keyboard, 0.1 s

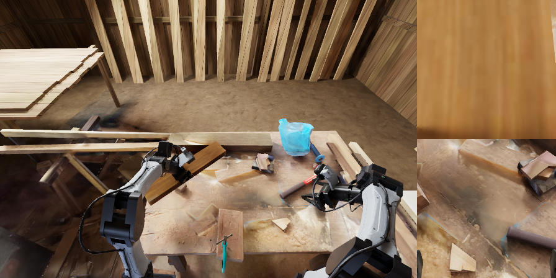R 386 638 360, -53 68 51, 70 0 71, 95. L -119 755 535, 48 78 41, 60 5 -80, 85. Camera 899, -1 71 71, 100 1 0

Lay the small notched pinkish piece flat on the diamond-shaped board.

R> s1 L> x42
